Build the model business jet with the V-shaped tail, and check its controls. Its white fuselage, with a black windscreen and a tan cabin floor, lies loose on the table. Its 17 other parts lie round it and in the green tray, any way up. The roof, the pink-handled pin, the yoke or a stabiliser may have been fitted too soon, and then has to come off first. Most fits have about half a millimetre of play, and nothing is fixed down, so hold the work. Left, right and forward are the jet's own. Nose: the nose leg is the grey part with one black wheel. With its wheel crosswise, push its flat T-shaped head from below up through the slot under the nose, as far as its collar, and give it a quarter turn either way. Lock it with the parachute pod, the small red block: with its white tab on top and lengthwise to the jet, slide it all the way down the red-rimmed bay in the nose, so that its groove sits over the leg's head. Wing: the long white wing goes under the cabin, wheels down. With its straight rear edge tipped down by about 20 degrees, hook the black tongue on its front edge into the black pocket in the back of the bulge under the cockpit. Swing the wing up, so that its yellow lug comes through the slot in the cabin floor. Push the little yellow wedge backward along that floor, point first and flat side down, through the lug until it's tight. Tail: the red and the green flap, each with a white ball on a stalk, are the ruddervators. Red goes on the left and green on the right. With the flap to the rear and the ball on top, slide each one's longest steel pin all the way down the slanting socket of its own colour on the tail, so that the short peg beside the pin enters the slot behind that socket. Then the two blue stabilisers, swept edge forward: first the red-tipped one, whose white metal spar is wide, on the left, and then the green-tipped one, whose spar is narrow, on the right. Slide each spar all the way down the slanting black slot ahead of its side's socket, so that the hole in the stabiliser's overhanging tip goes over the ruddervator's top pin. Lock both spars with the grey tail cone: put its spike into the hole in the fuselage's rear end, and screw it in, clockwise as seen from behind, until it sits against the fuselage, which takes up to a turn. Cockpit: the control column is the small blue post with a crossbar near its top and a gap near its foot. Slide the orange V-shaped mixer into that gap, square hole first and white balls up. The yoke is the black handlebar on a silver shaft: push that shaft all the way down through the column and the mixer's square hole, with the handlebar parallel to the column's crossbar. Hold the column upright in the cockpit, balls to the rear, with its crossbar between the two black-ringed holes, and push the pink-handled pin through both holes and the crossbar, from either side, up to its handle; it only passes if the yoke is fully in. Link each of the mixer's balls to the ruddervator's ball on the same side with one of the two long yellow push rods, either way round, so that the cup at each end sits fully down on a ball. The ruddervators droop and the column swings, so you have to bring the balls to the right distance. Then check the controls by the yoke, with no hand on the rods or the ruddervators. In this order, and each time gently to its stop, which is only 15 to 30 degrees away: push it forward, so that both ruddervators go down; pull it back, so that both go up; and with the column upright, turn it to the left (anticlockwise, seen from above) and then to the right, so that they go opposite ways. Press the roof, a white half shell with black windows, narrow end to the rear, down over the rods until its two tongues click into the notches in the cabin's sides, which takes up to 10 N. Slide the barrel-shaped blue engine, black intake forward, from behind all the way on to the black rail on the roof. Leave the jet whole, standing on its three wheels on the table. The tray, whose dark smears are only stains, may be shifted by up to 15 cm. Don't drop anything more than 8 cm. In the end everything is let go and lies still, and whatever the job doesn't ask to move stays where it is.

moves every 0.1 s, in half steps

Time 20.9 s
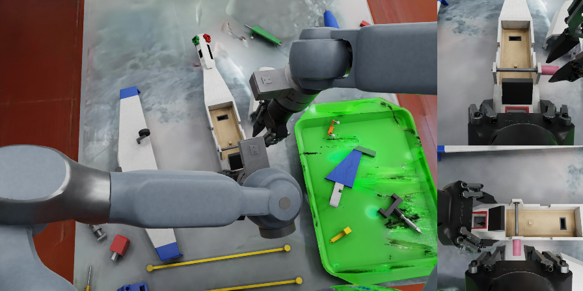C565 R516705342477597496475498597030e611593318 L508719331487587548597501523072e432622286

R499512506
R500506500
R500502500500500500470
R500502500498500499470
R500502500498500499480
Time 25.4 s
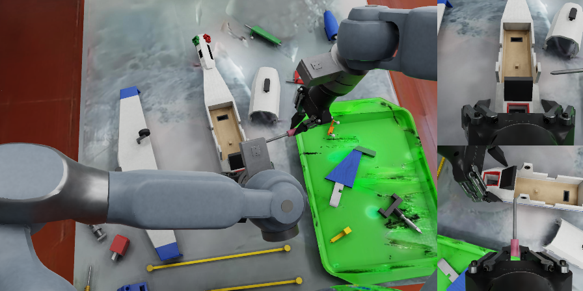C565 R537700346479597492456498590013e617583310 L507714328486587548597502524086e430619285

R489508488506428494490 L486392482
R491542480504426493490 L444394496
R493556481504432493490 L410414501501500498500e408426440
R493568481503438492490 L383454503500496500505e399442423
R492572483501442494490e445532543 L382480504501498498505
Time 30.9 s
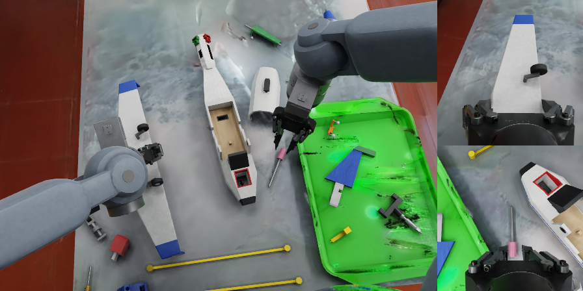C565 R531711341486597479409496542023e601586321 L449713338493587549596492527084e391613247

R430408503472524537500 L519440500520500456490e450522391
R418414499468526541500 L528450501521502454490e460536393
R418420496466528543500 L525460497522500453490
R420424495466528543500e534544495 L525460497522500453490
R420424493466528543500e531548496 L523460498522500453490
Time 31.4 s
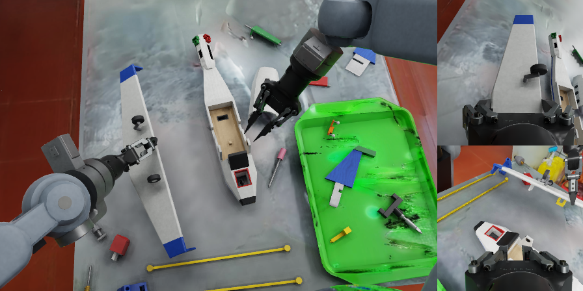C565 R511689339445574461427481566023e610592318 L456701338528571565583448521084e382619221

R418424492464528543500 L522460499521500454490
R416426488463528545500 L519460500520500453490
R413432488462530547500 L516460501520498453490e500534446
R415470485461528544510 L514460500521498454490e501538456
R418506480462526542510e489590517 L518464497522500453490
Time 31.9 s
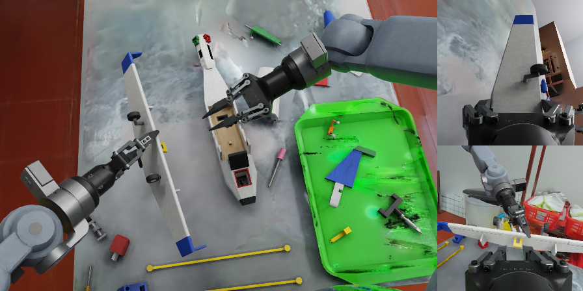C565 R489674337412530463457482588028e613604319 L463689337553539575553415506084e382626208

R448526482474516526511e493580512 L517464499521500452490
R474522489487508513506 L513464501520498453490
R487504502496504507500 L512468503517498461490
R494502499 L513476501513500471490
R496498500e509518494 L508482503510500480490
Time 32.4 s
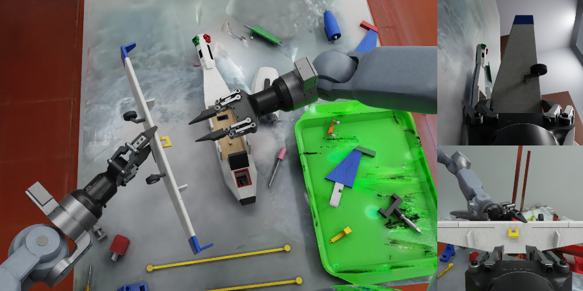C565 R484678335408518466463487592036e612614321 L467681337562507578520402493084e383632207

R496498500e511520493 L505488503506500487490e506522499
L501492503503498495490e503516495
L501494503
L503494502
L502494501
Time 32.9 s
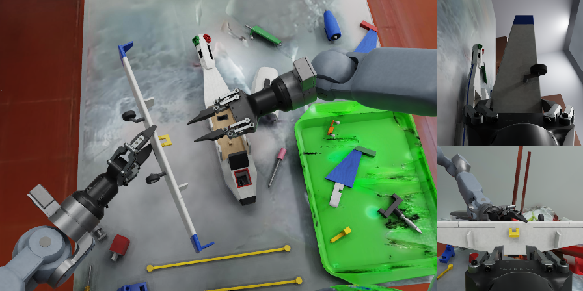C565 R483677335408517466463487592036e612616320 L467681337561504579517402492084e383635207

L502494501
L503494502
L503494502
L502494501
L502494501
L503494502
L503494502
L502494501
L502494501
R479494489 L503494502
R458490481 L504494500
R442484469500496500500 L502494501
R440486468 L502494501
R454492476 L502494501
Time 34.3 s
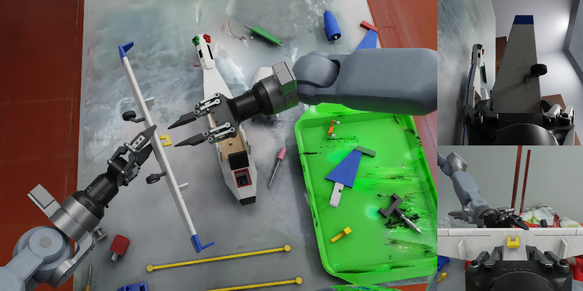C565 R473676331408518466463487592036e608616323 L467681337561504579517402492084e383635207

R469498481e487512506 L502494501
R485500491e496512502 L502494501
R493500493 L502496501
R498500496498498499464
R498498496500498500464
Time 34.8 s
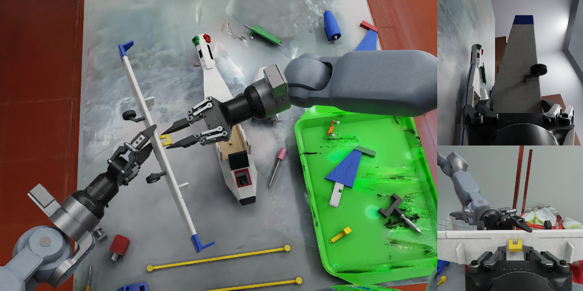C565 R470676330408518465462488592024e607617324 L468680337561504579517402491084e383635207

R498498499500500500474
R499498497500500500479
R498498496500500500479
R497498498500500500479
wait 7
L503498499
L504494500
L504494500500500500515
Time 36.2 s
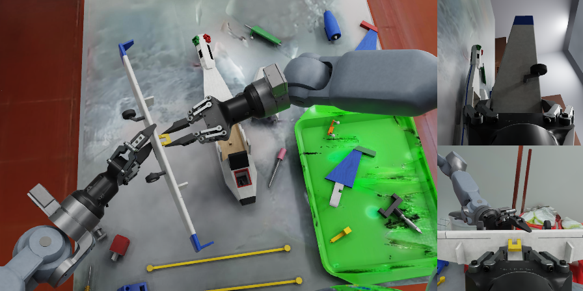C565 R470676330408519465463488592022e607617324 L467680338561504579517402492084e383635207

L503496499500500500515
L504496498500502500514
L501502498500500500505
L498504499
L498506499
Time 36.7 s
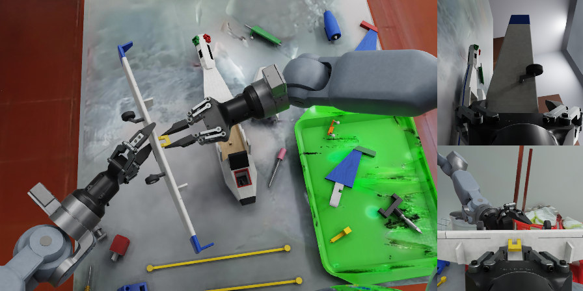C565 R470676329408519465462488592022e606617324 L468678338561503579517402491098e383634206

L498506499
L498506499
L487506483
L474506465
L455516444488498511495
L446528431478498520495
